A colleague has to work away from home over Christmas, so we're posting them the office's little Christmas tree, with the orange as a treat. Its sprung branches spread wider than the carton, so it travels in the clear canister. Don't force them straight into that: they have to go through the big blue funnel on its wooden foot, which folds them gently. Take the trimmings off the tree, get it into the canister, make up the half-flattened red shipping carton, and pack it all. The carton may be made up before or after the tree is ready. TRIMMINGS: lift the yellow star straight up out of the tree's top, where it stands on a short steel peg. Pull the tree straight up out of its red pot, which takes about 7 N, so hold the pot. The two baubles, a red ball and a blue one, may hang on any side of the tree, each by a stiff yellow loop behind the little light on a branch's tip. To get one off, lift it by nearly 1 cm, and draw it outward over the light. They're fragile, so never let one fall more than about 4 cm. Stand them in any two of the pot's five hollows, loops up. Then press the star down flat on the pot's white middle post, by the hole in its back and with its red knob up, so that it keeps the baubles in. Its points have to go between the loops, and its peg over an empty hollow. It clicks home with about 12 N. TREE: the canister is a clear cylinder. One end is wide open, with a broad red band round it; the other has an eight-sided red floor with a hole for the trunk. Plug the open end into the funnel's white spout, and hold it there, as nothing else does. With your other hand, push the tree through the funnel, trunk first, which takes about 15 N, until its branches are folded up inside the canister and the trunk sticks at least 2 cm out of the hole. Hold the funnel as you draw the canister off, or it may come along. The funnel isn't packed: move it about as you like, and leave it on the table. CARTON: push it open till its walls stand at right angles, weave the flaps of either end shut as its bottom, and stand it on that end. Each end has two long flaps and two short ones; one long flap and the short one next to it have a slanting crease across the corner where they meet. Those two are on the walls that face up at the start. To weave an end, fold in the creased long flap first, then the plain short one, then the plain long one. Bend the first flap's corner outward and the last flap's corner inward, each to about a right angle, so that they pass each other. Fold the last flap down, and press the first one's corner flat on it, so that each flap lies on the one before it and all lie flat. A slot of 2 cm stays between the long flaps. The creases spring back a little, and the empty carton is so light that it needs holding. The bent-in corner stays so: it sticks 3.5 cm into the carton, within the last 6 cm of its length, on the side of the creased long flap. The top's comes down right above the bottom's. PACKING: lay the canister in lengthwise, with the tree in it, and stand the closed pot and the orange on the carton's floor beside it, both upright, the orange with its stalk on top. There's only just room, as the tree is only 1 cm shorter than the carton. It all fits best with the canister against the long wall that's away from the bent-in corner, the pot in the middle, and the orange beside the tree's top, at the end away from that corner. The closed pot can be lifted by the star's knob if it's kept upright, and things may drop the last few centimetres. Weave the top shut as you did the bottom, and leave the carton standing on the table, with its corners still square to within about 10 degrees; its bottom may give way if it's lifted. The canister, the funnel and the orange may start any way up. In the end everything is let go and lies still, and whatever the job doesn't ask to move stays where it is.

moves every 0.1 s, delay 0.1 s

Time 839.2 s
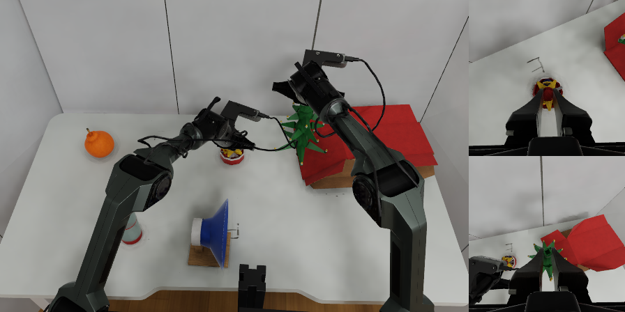C552 R548682438517577562597498476013 L500731442522586547590501456017

L502482503
L502482503
L502482503
L502482503
L502483503503500499490
L502484504503500498490
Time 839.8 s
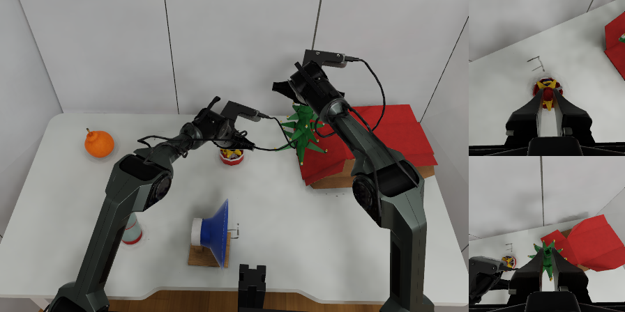C552 R548682438517577562597498476013 L500731441521586546590501457017

L503485505503500498490
L504485505504500498490
L504485506504500498490
L504485506504500498490
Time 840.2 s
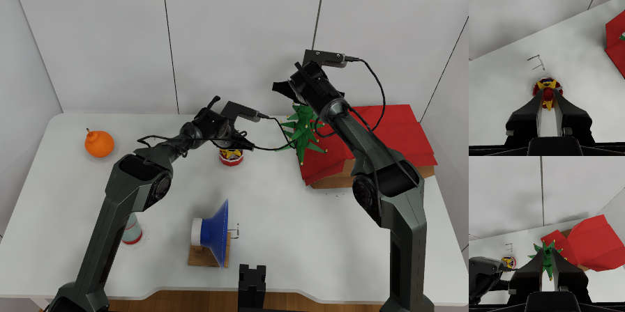C552 R548682438517577562597498476013 L499731441520587545590502457017

L504485506504500498490
L504485506504500498490
L504485506504500498490
L504485506504501498490
L504485506504501498490
L504486506504500498490
L504486506504500497490
L504486506504500497490
L504486506504500498490
L504486506504500497490
L504486506504500497490
L504486506504500498490
L501480504505500497490
L493469497507499496490
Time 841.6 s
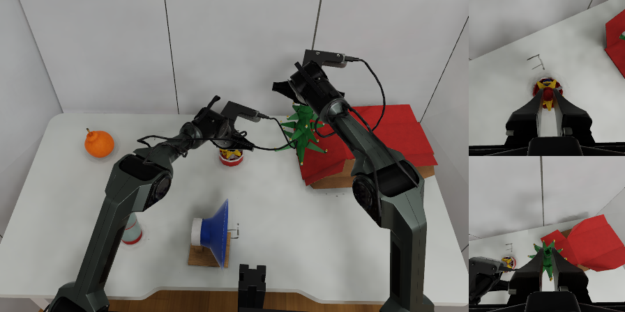C552 R548682438517577562597498476013 L499731441520587545590502456017

L486460490509499495490
L487460493510498495490
L494467501510498495490
L499477507508499496490
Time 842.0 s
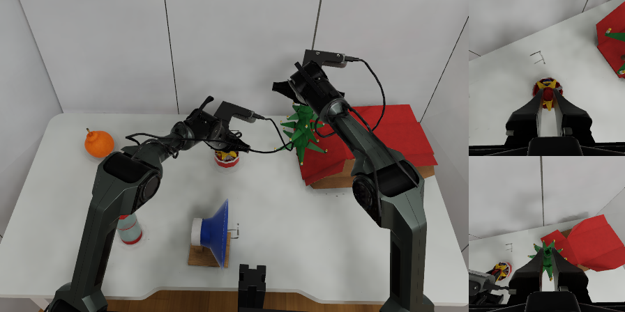C552 R548682438517577562597498476013 L496724435522586547590501456017

L501484509506499497490
L501486509506500497490
L501486508506500497490
L501487509506500497490
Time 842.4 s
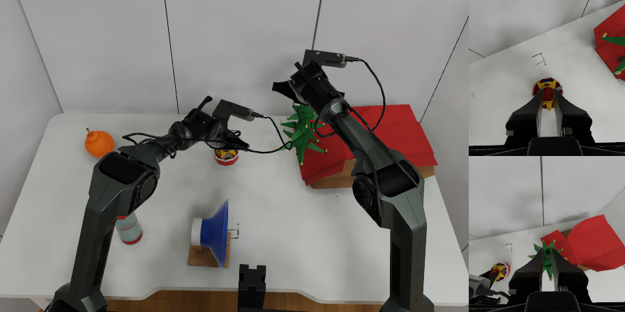C552 R548682438517577562597498476013 L496722435522585549590501457017

L502486509505500497490
L502484509506500497490
L502484509506500497490
L502485509506499497490
L502484509506500497490
L502484509506500497490
L502485509506500497490
L502485509506500497490
R498496491 L488484506506498497490
R495492483 L473485502505497497490
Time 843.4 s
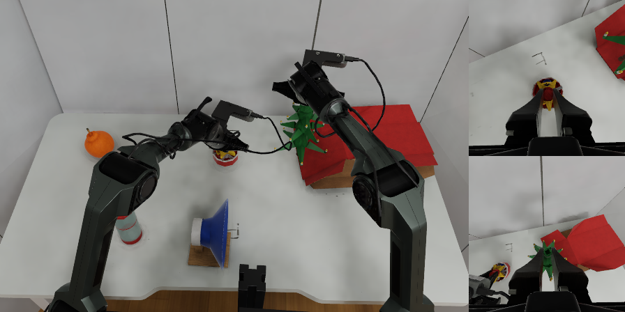C552 R548682438517577561597498476013 L495723434522585549590501457017

R495493484 L476485504505497497490
R498492477499501505490 L471484504506497498490
R503494469497503508490 L468484502506497497490
R503496474497503508490 L478484503506498497490
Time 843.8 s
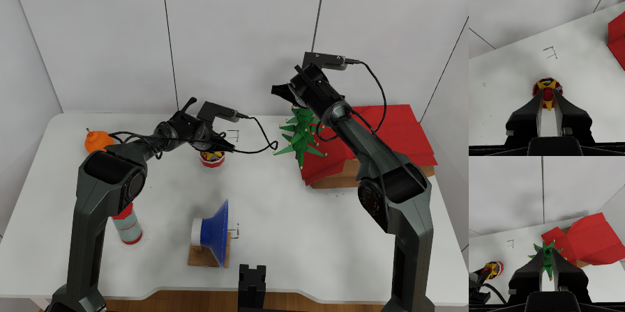C552 R547680432516578561597499476013 L484722433519585549592502461017

R504498471495504512490 L477485503506498497490
R506502465493505515490 L472485503506497497490
R506503469493505514490 L476486503506498497490
R506505468493506515490 L474486502506498498490
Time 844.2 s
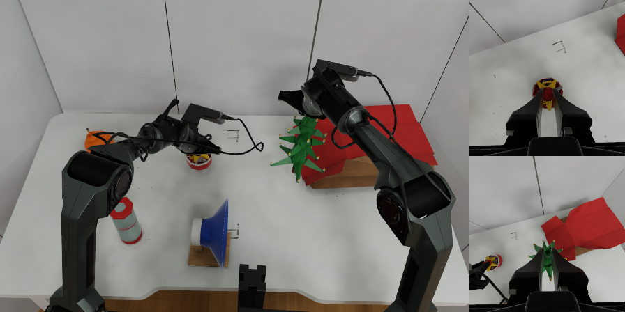C552 R549679422509583555596508472013 L475722430518585549593501463017

R507507464492507516490 L469487502507497498490
R505507470493507514490 L475487503507497498490
R504509468492508515490 L472488503506497498490
R504512465491509517490 L467490502506496498490
